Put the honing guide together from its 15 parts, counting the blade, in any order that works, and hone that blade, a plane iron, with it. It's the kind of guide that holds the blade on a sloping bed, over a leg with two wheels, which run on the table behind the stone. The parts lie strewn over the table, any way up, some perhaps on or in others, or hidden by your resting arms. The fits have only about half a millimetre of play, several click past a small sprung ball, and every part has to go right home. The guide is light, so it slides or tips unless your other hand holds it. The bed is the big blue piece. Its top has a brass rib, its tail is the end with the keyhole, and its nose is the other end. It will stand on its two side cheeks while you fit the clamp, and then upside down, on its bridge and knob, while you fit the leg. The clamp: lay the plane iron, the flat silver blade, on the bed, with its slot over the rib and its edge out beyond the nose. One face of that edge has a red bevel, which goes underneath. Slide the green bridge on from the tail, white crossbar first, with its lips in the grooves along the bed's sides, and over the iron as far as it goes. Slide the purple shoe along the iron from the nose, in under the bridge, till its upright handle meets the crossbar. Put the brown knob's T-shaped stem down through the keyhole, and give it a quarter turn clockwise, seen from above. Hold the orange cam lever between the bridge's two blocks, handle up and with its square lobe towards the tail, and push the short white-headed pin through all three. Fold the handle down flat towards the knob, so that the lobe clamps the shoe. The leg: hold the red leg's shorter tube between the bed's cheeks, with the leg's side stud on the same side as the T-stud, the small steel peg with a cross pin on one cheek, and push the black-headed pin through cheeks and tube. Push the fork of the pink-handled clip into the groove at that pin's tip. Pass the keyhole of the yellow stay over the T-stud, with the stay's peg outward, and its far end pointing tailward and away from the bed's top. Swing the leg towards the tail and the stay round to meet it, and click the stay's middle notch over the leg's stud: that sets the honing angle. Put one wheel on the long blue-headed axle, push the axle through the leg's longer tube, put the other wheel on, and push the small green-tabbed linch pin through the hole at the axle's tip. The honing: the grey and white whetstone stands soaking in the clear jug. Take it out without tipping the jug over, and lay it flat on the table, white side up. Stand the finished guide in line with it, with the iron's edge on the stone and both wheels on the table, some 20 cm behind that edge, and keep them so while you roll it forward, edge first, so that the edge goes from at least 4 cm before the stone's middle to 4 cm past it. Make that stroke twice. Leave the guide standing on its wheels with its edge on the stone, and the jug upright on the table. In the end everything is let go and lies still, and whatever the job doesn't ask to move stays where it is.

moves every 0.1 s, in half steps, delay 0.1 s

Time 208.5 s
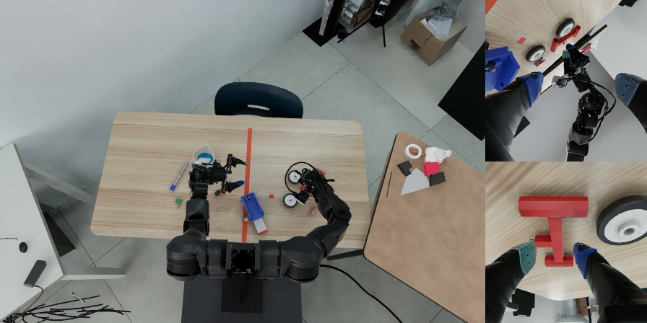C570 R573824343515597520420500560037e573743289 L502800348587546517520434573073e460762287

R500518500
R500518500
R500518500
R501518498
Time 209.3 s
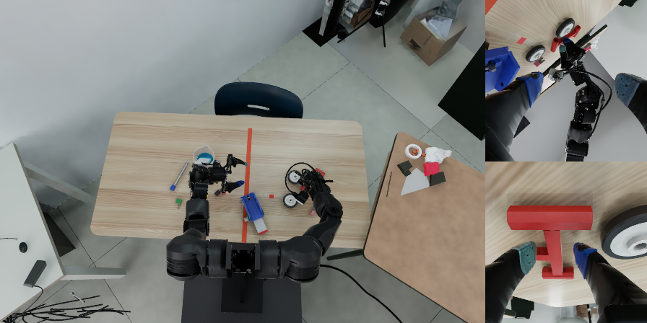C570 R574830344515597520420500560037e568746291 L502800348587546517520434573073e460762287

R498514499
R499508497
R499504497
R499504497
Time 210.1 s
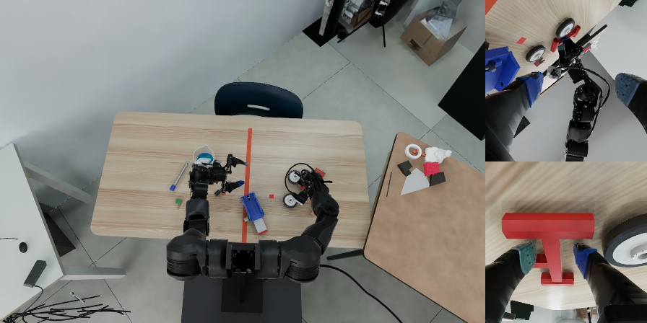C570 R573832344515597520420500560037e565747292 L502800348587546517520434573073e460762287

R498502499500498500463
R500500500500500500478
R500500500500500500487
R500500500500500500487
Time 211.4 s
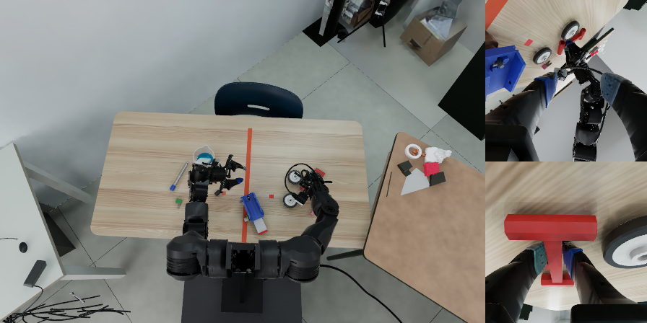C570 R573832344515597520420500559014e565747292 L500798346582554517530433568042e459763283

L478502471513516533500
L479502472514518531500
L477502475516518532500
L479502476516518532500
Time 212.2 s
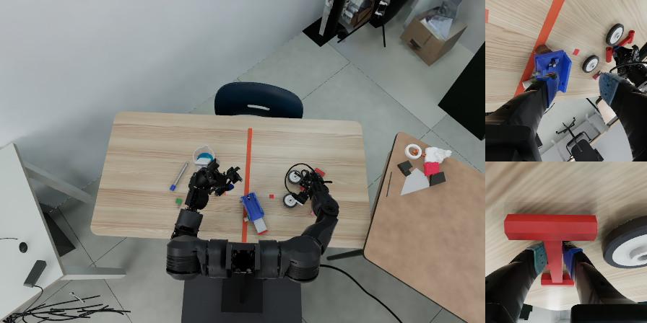C570 R573832344515597520420500559014e565747292 L493797336556581514571443541041e448764278

L472506484518522529500
L475506483516524528500
L477508484516526525500
L477510484516526525500
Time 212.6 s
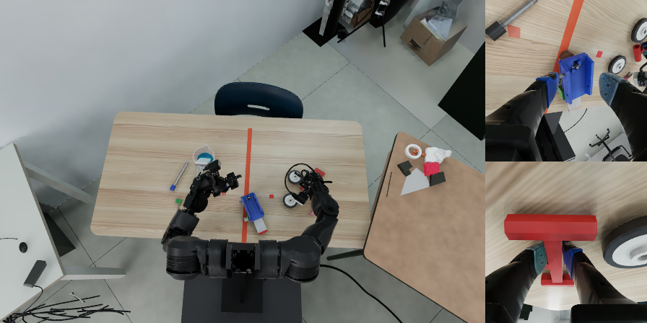C570 R573832344515597520420500559014e565747292 L488798333542589517586455522041e443762277

L475510488517526523500
L476512486517528523500
L473516487517528523500
L475518488516528521500
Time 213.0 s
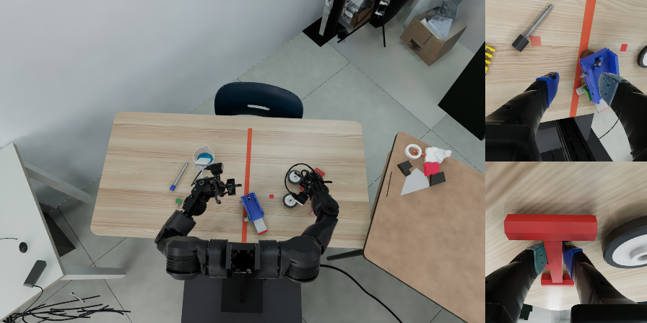C570 R573832344515597520420500559014e565747292 L484800331531593520595468500041e438761276

L474520490515528518500
L473522491516530516500
L472528493516532516500
L472530493514532515500
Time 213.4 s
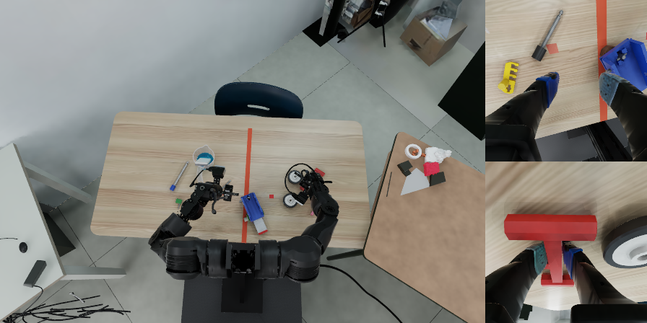C570 R573832344515597520420500559014e565747292 L480804330525593526595481476041e434759274

L470534496514532512500
L466538499514532512500
L463544500512530511500
L469542501509528508500
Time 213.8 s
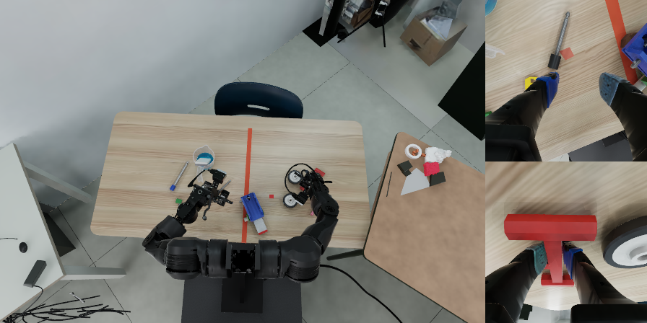C570 R573832344515597520420500559014e565747292 L475809330525592531587493452041e430757272

L474532501506518506500
L482524503502514504500
L488522505503514502500
L489518507503510502500
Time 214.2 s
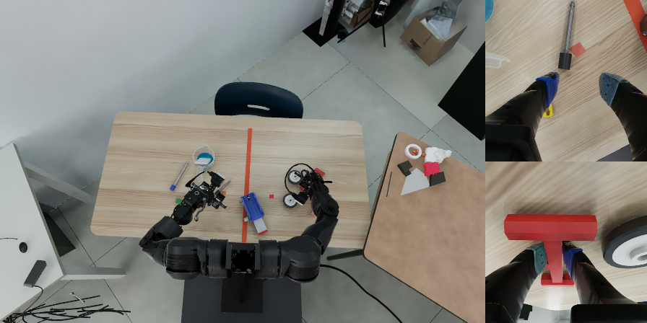C570 R573832344515597520420500559014e565747292 L471816330527591531579497439041e428756272

L488512509504508500500
L491512508504508500500
L492512507503508502500
L494512506502508501500
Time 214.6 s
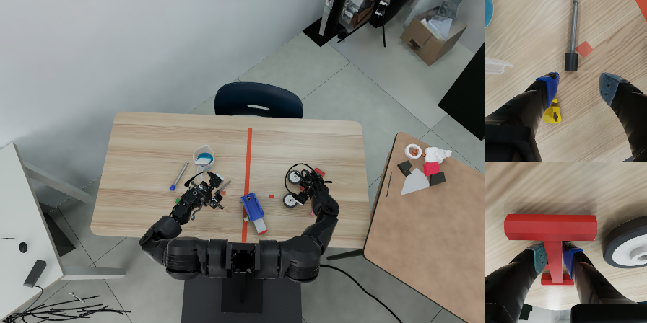C570 R573832344515597520420500559014e565747292 L470819331529590532576499435041e428755272

L496510507502508501500
L497506505
L500500504
L503498502
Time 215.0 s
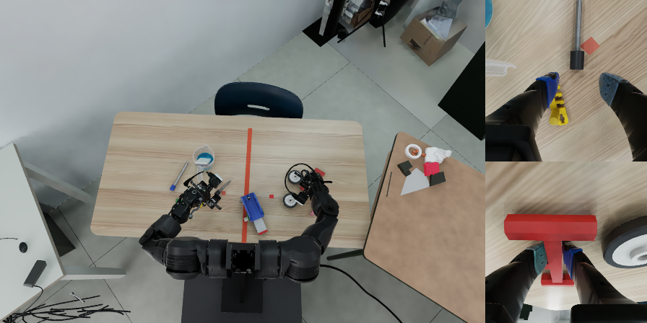C570 R573832344515597520420500559014e565747292 L468821332529591531573500432041e428755273

L503498502
L503498502
L503498502
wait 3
L503506502
L504512505
L507514504
L509512505
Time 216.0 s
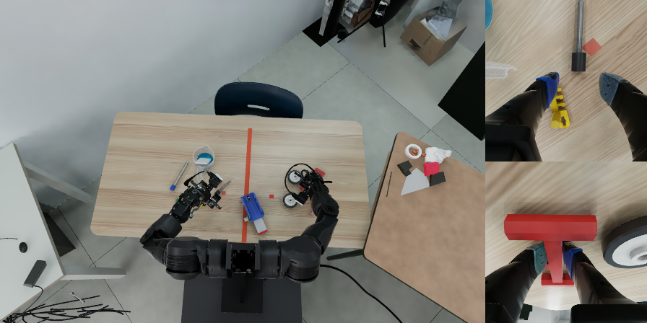C570 R573832344515597520420500559014e565747292 L468822333529591531573501432041e428756274

L509514505
L509514505
L509514505
L509512505
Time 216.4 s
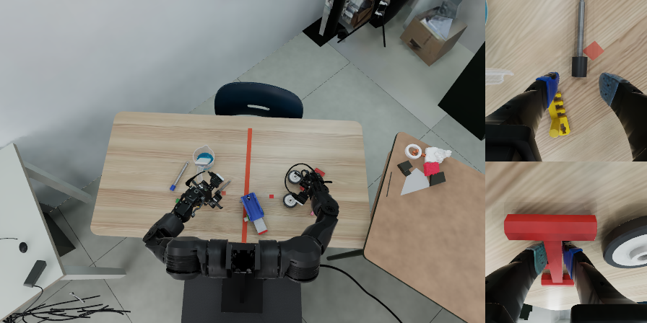C570 R573832344515597520420500559014e565747292 L469825334529591531573501432041e430757275

L509514505501502498500
L509514505
L509514505
L509512505
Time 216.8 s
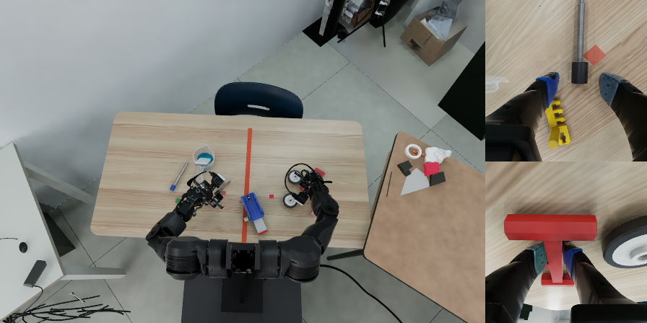C570 R573832344515597520420500559014e565747292 L470827335529590531572501431041e432758276

L510512506
L509514505
L509514505
L507510504
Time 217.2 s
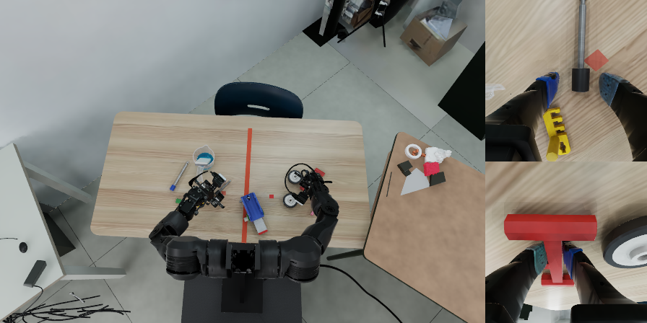C570 R573832344515597520420500559014e565747292 L471830336529590532572501431041e434758277

L506504501
L504500500
hold
hold
L502500501500500500460
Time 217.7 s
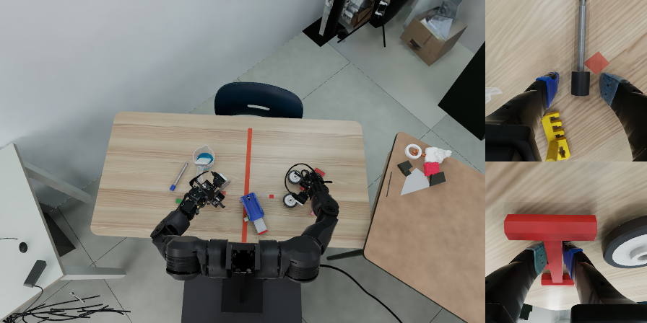C570 R573832344515597520420500559014e565747292 L471831336529590531572501431041e435759278

L502500501500500500460
L502500501500500500476
L500500500500500500483
L500500500500500500483
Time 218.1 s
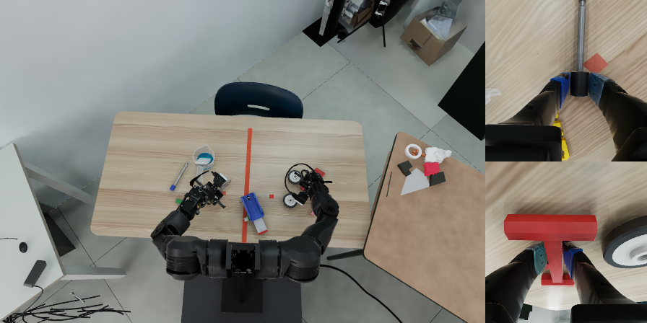C570 R573832344515597520420500559014e565747292 L472831336530590531572500431018e435759278

L500500500500500500483
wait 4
L513472505
L526446510
L545450521503498499490
L544472528
L546486520501496498490
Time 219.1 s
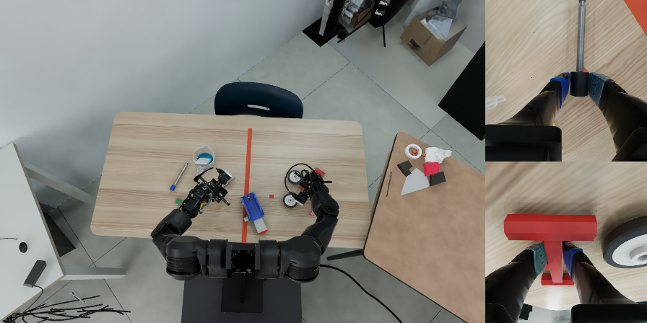C570 R573832344515597520419500559014e565747292 L478824338529590531572501431018e436759279

L543490518
L532502512
L523510509
L517512507
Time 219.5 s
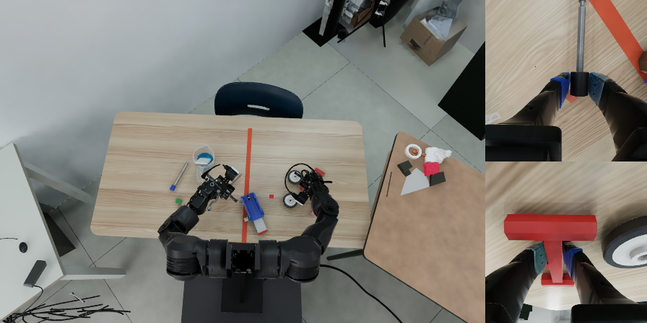C570 R573832344515597520419500559014e565747292 L484823341529590532573500432018e441760282

L515510506
L513508505
L513508505
L512510507
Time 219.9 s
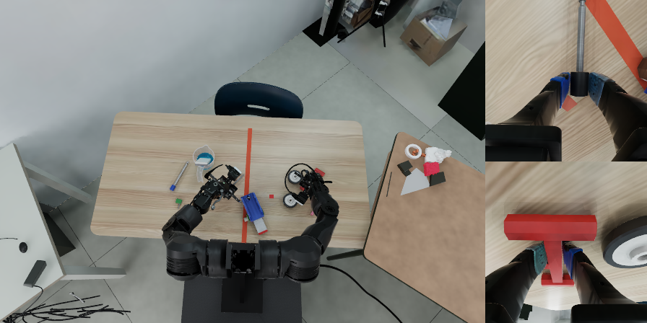C570 R573832344515597520419500559014e565747292 L487826341529590531573500432018e444760283

L510506506
L508502502
L505500503
hold
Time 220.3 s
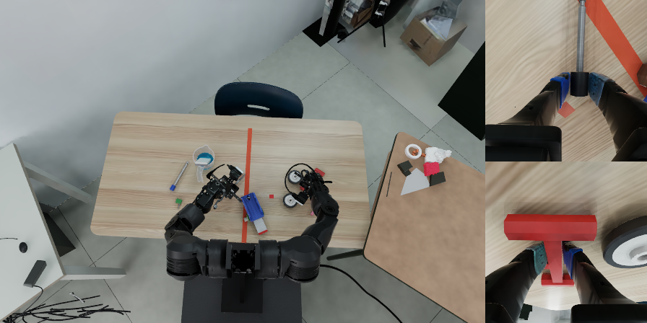C570 R573832344515597520419500559014e565747292 L488827342529590532573500432018e446761284

hold
hold
hold
L500502500499498502490
L500508500497498505490
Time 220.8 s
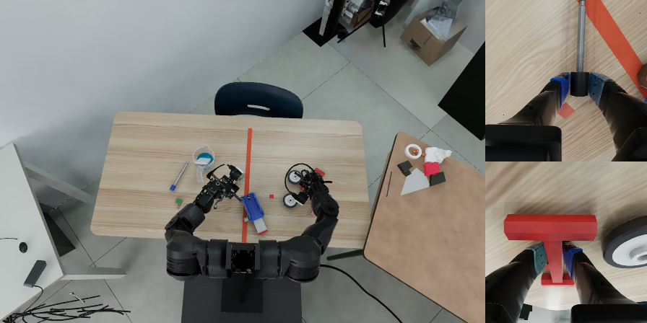C570 R573832344515597520419500559014e565747292 L488827342529590532573500432018e446761284

L500510500
L500510500
L500510500
L500510500
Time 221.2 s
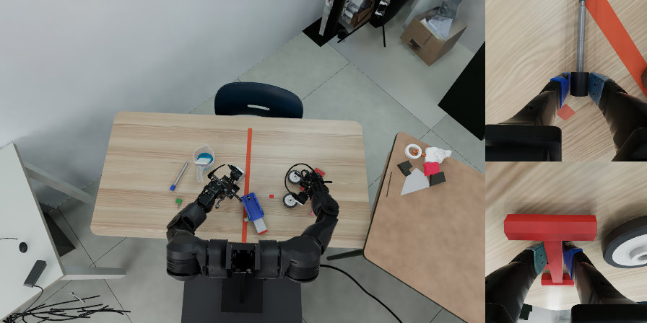C570 R573832344515597520419500559014e565747292 L488829342527591531574501433018e447761285

L502510501
L500510500
L501506498
L499504497
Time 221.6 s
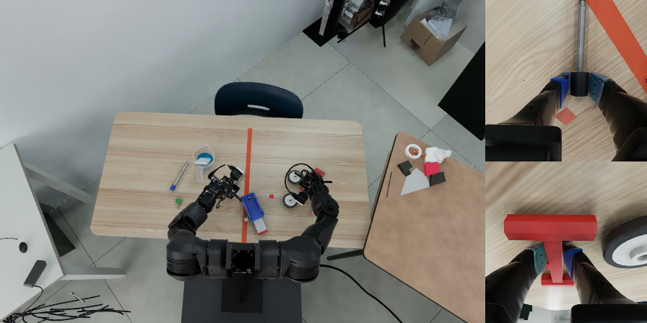C570 R573832344515597520419500559014e565747292 L488830343527591532574501433018e448761285

L499504497
L499504497
L498504496
L498502496
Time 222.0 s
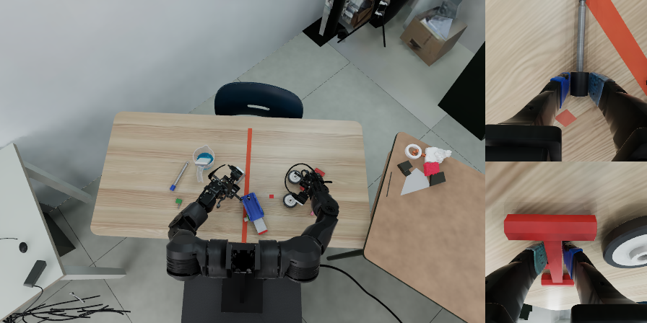C570 R573832344515597520419500559014e565747292 L488830343527591532574501433018e449761286

L498502496
L498502496
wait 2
L500500500500500500516
L501500498500500500516
L500500500500500500512
hold
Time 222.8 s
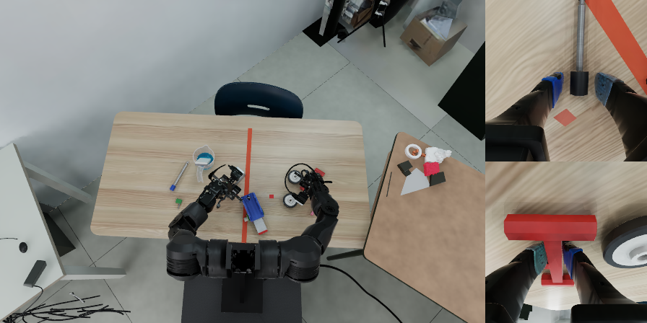C570 R573832344515597520419500559014e565747292 L488831343527591531574501433032e448761285

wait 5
L492480493
L485458487500498500500
L478448483
L472452481
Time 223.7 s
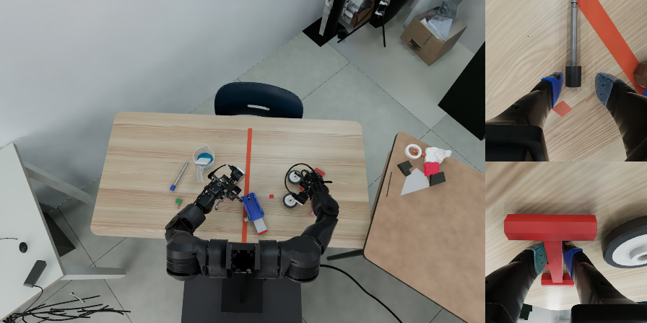C570 R573832344515597520419500559014e565747292 L488825341528591531573501432032e445761284

L479474488
L486492496
L492500498
L496502500
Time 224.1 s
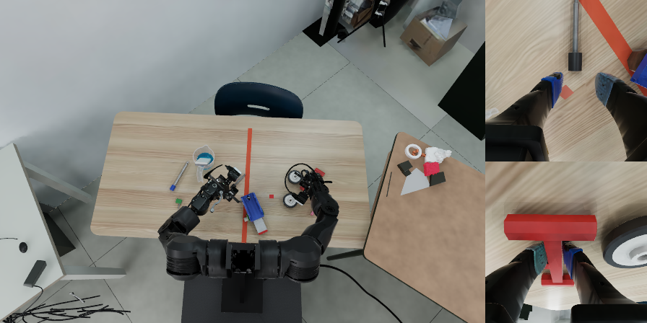C570 R573832344515597520419500559014e565747292 L486820339527591531573502432032e440760281

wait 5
L498504496510500490508
L496508491522500478508
L488516481524500475500
L484522475522502478500
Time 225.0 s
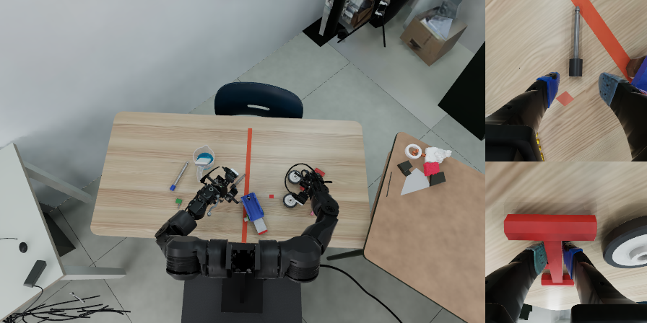C570 R573832344515597520419500559014e565747292 L486820339536583541575500434040e438760277

L484520479521502480500
L483518481520500481500
L484516484514500487500
L488514484515500486500
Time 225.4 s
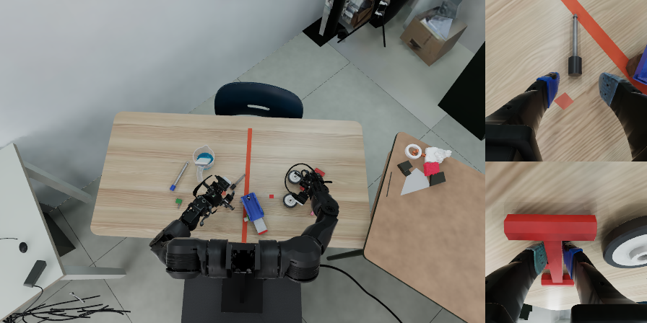C570 R573832344515597520419500559014e565747292 L484822337549569554574500433040e434760270

L491512488520502481500
L492514486512502486500
L497512489503500495500
L503502495
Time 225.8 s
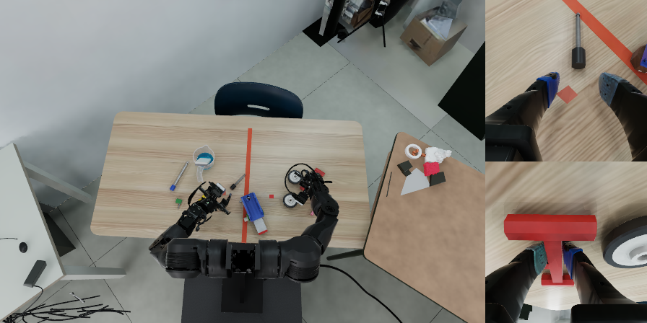C570 R573832344515597520419500559014e565747292 L481824335554558561575500434040e434761268

L506498497
L506500497
L505500499
L504498500
L504498500
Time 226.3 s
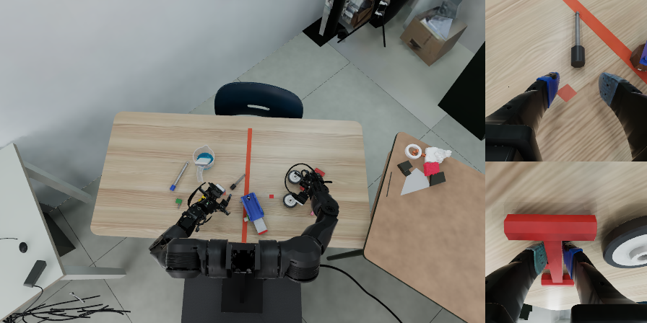C570 R573832344515597520419500559014e565747292 L481824335554557561575500433040e434761267

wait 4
L504502505
L507506508
L509506512
L511506513
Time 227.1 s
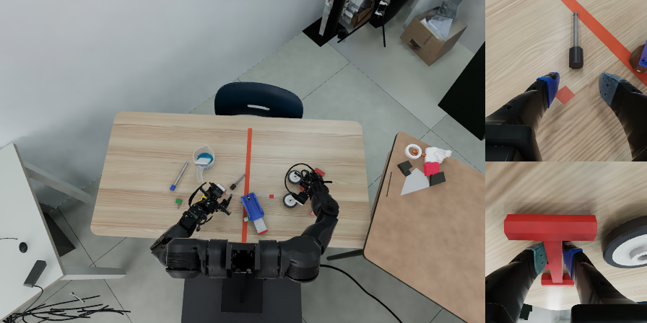C570 R573832344515597520419500559014e565747292 L482825336555557561575499433040e435761268

L511506513
L511506513
L511506513
L511504513503502499500
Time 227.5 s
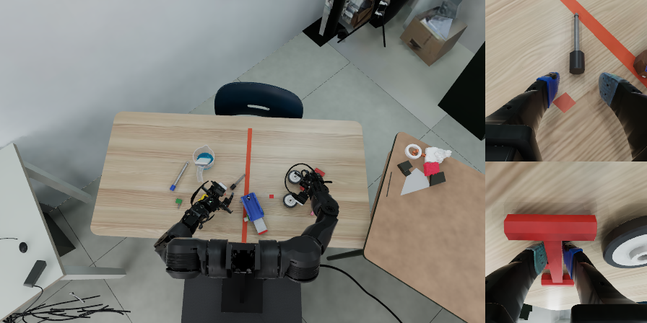C570 R573832344515597520419500559014e565747292 L484827338555557561575499433040e438762270

L511506513
L510506515
L511506513
L511504513
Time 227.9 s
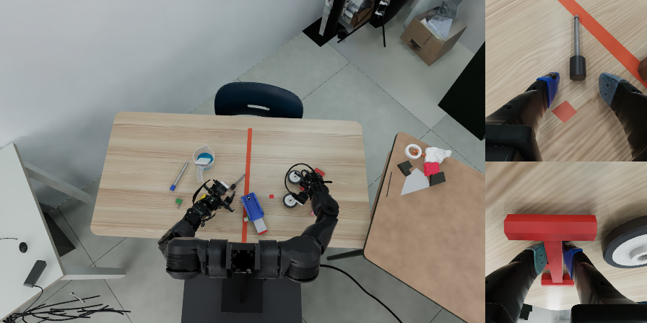C570 R573832344515597520419500559014e565747292 L486828339555557561574500433040e441763273

L511506513
L511504513
L511504513
L507502511
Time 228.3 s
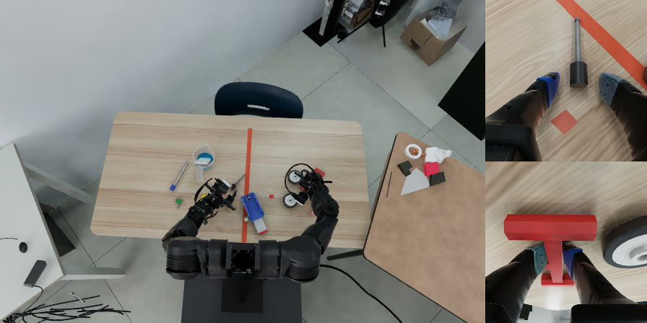C570 R573832344515597520419500559014e565747292 L487830341555557561574500433040e443763275

L505500507
L502498504
hold
hold
